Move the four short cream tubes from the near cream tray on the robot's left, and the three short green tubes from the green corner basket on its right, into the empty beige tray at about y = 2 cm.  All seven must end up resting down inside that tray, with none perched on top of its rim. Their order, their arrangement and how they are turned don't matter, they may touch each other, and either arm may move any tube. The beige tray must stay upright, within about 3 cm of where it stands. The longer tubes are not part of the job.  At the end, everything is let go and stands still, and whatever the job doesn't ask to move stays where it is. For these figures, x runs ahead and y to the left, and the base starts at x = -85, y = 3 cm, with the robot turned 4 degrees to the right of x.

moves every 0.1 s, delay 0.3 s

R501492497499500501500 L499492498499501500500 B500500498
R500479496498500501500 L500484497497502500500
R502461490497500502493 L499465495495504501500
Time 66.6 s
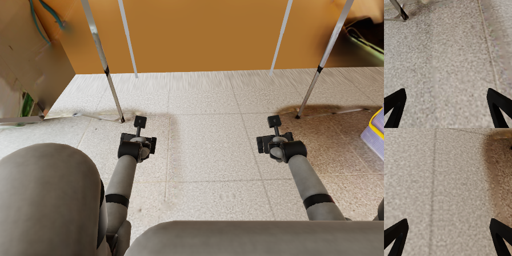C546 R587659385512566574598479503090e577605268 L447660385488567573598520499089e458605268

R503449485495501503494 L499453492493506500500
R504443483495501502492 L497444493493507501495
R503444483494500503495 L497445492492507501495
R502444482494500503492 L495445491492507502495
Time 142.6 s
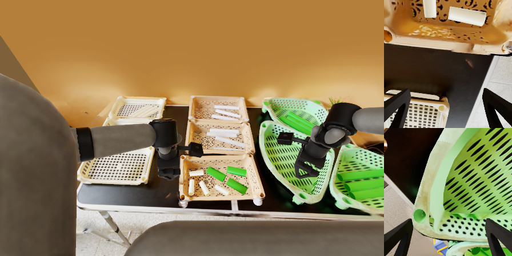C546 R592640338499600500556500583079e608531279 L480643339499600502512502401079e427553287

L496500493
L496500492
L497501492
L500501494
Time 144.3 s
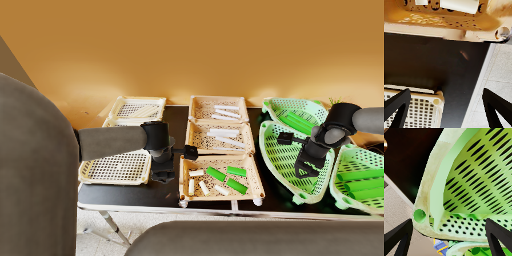C546 R592640338499600500556500583079e608531279 L476643336499600502511502401079e425551285

hold
hold
hold
hold
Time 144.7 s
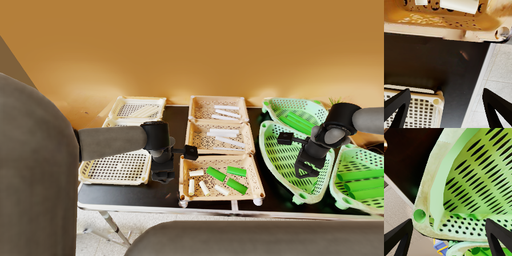C546 R592640338499600500556500583079e608531279 L476643336499600502511502401079e425551285

hold
hold
hold
hold
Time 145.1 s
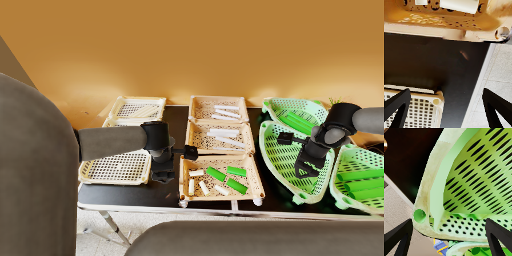C546 R592640338499600500556500583079e608531279 L476643336499600502511502401079e425551285

done
